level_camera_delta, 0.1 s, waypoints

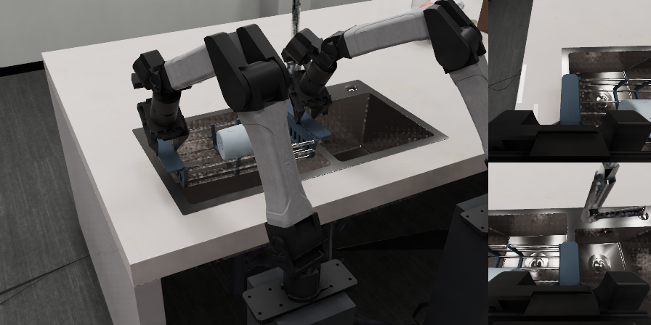R 155 654 1194, -21 81 55, 92 -2 38, 43. L -182 649 1036, -21 82 54, 92 -2 39, 39. Camera 723, 0 55 83, 100 0 0

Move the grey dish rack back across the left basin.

R487463534504499502493 L490466527505500502494
